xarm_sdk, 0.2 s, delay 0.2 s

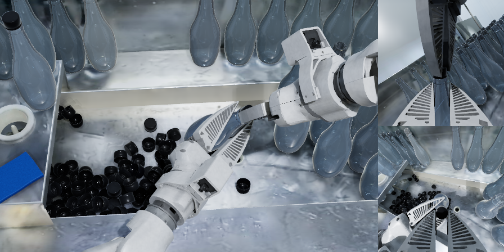R 577 -128 240, 42 41 -81, 38 -89 -25, 27. L 608 -110 196, 80 -59 -4, -49 -64 -59, 35. Camera 20 17 981, 59 -3 -81, -6 -100 0
right.set_servo_cartesian([577.1, -127.8, 239.8, -162.6, -31.8, 13.9])
right.set_gripper_position(191)
left.set_servo_cartesian([607.9, -109.9, 195.6, -93.6, -53.6, -123.4])
left.set_gripper_position(247)

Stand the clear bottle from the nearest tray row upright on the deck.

right.set_servo_cartesian([574.4, -124.1, 235.6, -147.9, -17.1, -19.5])
right.set_gripper_position(143)
left.set_servo_cartesian([609.2, -107.7, 193.4, -94.3, -53.6, -122.8])
left.set_gripper_position(0)
